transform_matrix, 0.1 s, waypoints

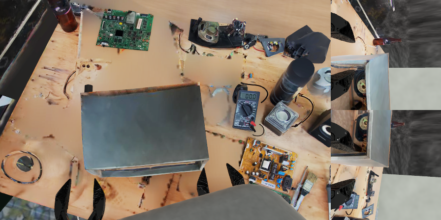R 295 -121 169, 98 14 -14, 15 -99 5, 55. L 272 207 172, 99 0 -13, -1 -100 -5, 55. Camera 147 9 975, 36 -1 -93, -3 -100 0
right matrix: 0.128 0.149 0.981 0.295 0.065 -0.988 0.141 -0.121 0.990 0.045 -0.136 0.169; gripper: 0.055
left matrix: 0.131 -0.008 0.991 0.272 -0.046 -0.999 -0.002 0.207 0.990 -0.045 -0.131 0.172; gripper: 0.055

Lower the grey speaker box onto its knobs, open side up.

right matrix: 0.122 0.131 0.984 0.293 0.048 -0.991 0.126 -0.115 0.991 0.031 -0.128 0.169; gripper: 0.056
left matrix: 0.132 0.014 0.991 0.271 -0.037 -0.999 0.019 0.202 0.991 -0.039 -0.131 0.169
